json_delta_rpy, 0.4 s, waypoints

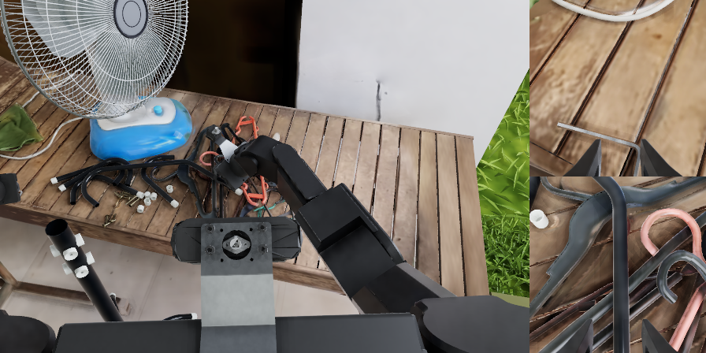R 602 56 53, 39 52 -76, 80 -60 0, 31. L 606 564 30, 71 10 -70, 15 -99 0, 25. Camera -85 -15 802, 67 -3 -74, -5 -100 0

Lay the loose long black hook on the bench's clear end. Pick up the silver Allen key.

{"right": {"position": {"x": 2.3, "y": -0.1, "z": -20.8}, "rotation": {"roll": -0.5, "pitch": -0.1, "yaw": -0.2}, "grip": 0.32}, "left": {"position": {"x": -11.6, "y": -13.4, "z": -19.9}, "rotation": {"roll": 0.0, "pitch": 0.1, "yaw": -0.2}, "grip": 0.26}}
